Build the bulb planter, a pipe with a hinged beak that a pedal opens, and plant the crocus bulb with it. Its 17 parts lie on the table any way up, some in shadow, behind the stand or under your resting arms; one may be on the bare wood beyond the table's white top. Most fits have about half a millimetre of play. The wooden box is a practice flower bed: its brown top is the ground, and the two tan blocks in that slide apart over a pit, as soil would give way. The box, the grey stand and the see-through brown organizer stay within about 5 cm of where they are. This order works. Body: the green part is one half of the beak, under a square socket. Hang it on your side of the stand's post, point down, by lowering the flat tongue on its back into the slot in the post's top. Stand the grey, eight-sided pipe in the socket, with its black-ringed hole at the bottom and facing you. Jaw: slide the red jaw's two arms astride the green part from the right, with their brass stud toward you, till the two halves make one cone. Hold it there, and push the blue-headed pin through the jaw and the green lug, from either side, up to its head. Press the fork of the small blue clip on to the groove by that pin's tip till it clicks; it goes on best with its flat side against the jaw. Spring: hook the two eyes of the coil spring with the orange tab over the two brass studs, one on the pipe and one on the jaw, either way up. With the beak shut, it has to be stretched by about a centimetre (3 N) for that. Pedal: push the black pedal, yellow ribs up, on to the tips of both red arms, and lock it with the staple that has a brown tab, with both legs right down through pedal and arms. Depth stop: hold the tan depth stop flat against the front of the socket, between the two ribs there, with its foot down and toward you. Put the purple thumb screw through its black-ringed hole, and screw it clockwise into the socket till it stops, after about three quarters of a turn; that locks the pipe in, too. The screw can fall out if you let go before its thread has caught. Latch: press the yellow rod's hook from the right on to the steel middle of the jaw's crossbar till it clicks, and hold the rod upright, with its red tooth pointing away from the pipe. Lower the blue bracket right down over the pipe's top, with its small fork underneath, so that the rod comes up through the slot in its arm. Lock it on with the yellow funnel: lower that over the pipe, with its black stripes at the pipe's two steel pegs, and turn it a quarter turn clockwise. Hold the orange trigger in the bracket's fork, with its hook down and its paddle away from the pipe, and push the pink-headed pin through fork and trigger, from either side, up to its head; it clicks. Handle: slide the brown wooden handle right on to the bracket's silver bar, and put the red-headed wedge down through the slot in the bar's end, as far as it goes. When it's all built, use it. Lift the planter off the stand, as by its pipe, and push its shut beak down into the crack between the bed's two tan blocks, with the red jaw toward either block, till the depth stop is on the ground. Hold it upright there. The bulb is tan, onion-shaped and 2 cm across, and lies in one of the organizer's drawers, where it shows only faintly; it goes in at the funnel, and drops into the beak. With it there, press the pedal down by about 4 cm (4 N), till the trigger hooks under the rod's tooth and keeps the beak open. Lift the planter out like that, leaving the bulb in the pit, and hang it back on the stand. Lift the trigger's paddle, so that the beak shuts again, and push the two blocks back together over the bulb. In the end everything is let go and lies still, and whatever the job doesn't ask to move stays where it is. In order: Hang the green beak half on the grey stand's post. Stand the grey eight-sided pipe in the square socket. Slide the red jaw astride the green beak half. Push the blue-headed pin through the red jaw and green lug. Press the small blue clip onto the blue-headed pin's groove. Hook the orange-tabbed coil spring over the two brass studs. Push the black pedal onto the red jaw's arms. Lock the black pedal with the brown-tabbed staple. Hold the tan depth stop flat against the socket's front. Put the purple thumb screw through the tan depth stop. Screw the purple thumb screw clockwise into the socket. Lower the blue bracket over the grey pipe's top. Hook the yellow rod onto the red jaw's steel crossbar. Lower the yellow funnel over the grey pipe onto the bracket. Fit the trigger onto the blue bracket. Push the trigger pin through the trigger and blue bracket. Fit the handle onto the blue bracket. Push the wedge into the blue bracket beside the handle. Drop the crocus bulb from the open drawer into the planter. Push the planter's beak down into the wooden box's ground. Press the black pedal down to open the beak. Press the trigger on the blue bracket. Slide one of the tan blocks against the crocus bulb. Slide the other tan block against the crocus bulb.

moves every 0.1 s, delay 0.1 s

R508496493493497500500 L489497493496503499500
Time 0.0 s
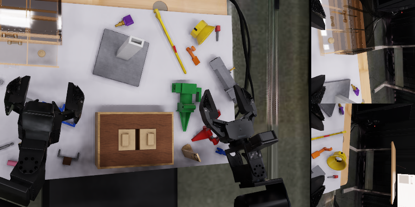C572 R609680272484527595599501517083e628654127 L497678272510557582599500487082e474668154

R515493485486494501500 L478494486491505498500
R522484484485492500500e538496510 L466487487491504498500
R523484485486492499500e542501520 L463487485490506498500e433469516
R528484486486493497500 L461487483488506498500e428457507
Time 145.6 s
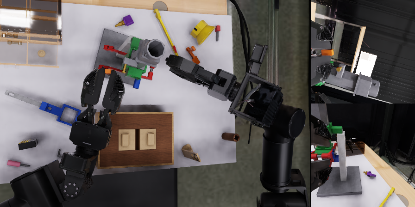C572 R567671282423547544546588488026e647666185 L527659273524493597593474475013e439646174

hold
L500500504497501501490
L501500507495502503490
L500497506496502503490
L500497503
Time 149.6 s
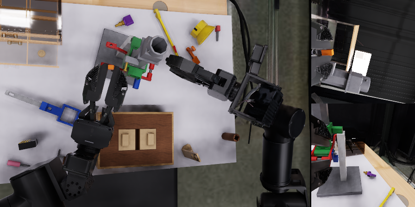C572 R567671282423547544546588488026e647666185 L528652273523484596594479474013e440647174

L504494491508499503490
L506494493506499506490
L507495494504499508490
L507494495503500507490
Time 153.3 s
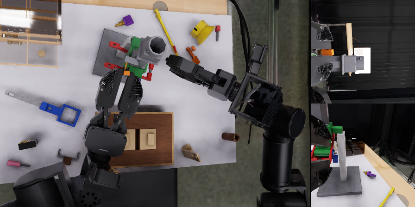C572 R567671282423547544546588488026e647666185 L535646270528488595596503472012e438644176

hold
hold
hold
hold
L500502500
L500502500
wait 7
L500500499499501501490
L500500499498501502490
hold
hold
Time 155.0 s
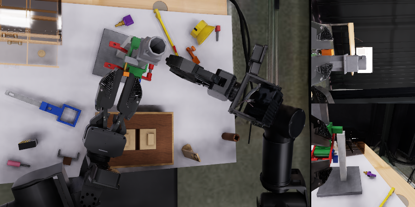C572 R567671282423547544546588488026e647666185 L535647270529490595596504471012e437643176

hold
hold
L500498501
L500498501
L500498501
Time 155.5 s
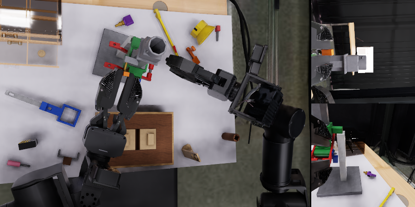C572 R567671282423547544546588488027e647666185 L535647270529491595596504471012e437643176

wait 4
L500499502497500500490
L500500504495500501490
L501499504495500502490
L501499504494500502490
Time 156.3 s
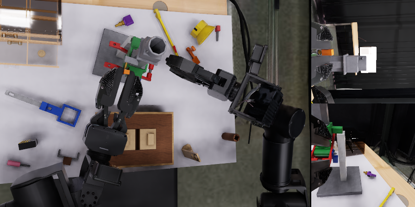C572 R567671282423547544546588488027e647666185 L535647272529496596596504471012e436642178

L501499504494500502490
L501500504495500502490
L500500503497500501490
hold
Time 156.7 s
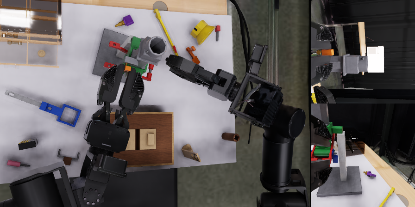C572 R567671282423547544546588488027e647666185 L535646273529504596596504471012e436642180

hold
hold
hold
L500501502497500502490
L501501503493499503490
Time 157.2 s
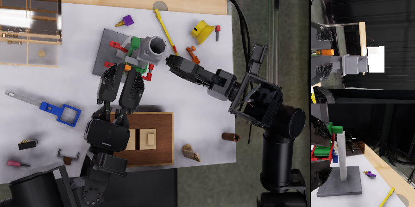C572 R567671282423547544546588488027e647666185 L535647273529506595595504471012e436642180

L500501502496499502490
L500502499
L500504498
L501504499
